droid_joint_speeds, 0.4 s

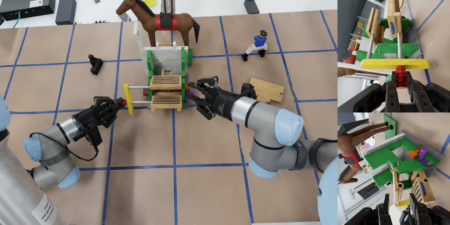R joints 88 -69 138 -214 -46 90, 519 -68 178, 60 68 -42, -59 2 -81, 39. L joints -68 -133 -140 46 24 115, 531 187 88, 61 -73 -30, -43 2 -90, 20. Camera 175 -20 791, 40 4 -91, -2 -100 -5

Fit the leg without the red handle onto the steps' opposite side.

[0.00, 0.00, 0.00, 0.00, 0.00, 0.00, 0.55, -0.03, -0.01, 0.01, 0.05, 0.02, -0.05, 1.00]
